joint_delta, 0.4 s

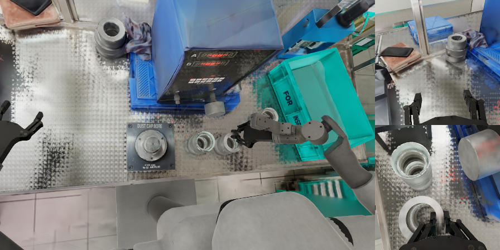R joints -47 82 32 -128 41 29 47, 290 -178 96, 16 61 -77, 97 -25 0, 13. L joints 27 28 -58 -116 -27 35 -62, 361 436 188, 90 -35 -27, -37 -93 -2, 72. Camera 172 203 866, 19 -27 -94, -9 -96 25

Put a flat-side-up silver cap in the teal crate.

R507486518497495520525487
